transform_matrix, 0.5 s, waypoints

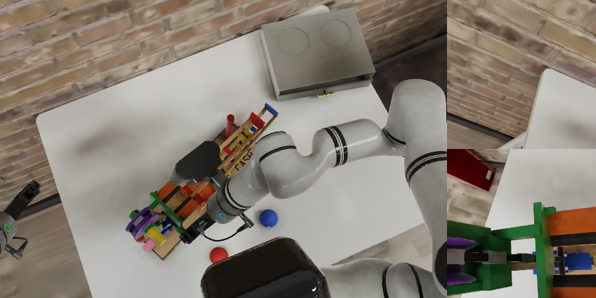R 207 65 123, -5 53 -85, 35 -79 -51, 13. L 399 315 175, 55 -15 -82, 26 -90 34, 20. Camera 116 27 990, 25 -11 -96, -39 -92 0
right matrix: 0.934 0.354 -0.045 0.207 0.324 -0.786 0.526 0.065 0.151 -0.506 -0.849 0.123; gripper: 0.013
left matrix: 0.792 0.257 0.554 0.399 0.400 -0.904 -0.152 0.315 0.462 0.342 -0.818 0.175; gripper: 0.020

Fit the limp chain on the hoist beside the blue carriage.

right matrix: 0.934 0.354 -0.046 0.207 0.324 -0.788 0.524 0.063 0.149 -0.504 -0.850 0.114; gripper: 0.000
left matrix: 0.791 0.257 0.555 0.398 0.400 -0.904 -0.152 0.315 0.462 0.343 -0.818 0.175
